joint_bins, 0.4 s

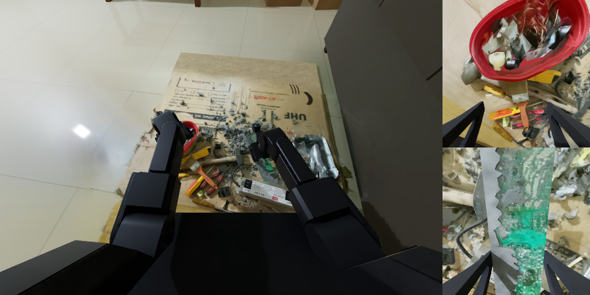R joints -18 3 18 -64 -8 4 73, 550 -128 107, 13 4 -99, 31 -95 0, 61. L joints 21 1 -4 71 4 39 -80, 574 209 168, 16 3 -99, 57 -82 7, 77. Torso joints 328. Base. Camera 220 26 745, 50 1 -86, 0 -100 -1

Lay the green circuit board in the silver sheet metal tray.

111 153 64 170 154 161 104 128 128 128 128 128 128 128 128 196 128 128 128 129
